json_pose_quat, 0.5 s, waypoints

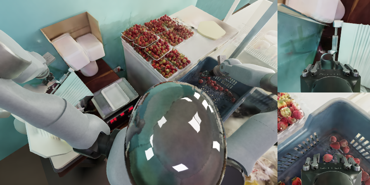R 672 -328 215, 45 10 -89, 22 -98 0, 50. L 296 676 395, 31 46 -83, -25 -80 -54, 36. Camera -56 36 1045, 49 11 -87, 22 -98 0
{"right": {"position": [0.672, -0.328, 0.215], "rotation": [0.024, -0.965, -0.107, -0.237], "gripper": 0.050}, "left": {"position": [0.296, 0.676, 0.395], "rotation": [0.266, -0.942, 0.165, -0.116], "gripper": 0.036}}

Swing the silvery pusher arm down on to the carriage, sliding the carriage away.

{"right": {"position": [0.672, -0.328, 0.216], "gripper": 0.051}, "left": {"position": [0.298, 0.673, 0.392], "rotation": [0.276, -0.939, 0.165, -0.117], "gripper": 0.033}}
